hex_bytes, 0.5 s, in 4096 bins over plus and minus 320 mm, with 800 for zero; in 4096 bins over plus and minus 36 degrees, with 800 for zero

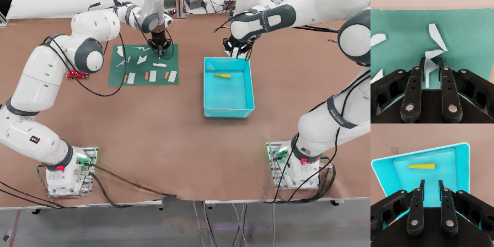R 226 845 776, 0 100 -1, 98 0 -21, 25. L -164 1009 960, 0 100 -1, 100 0 1, 20. Camera 1028, -2 90 43, 100 2 0

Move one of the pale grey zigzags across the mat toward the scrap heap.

800800800800800800B7B7419666D17FD8007FCFF2
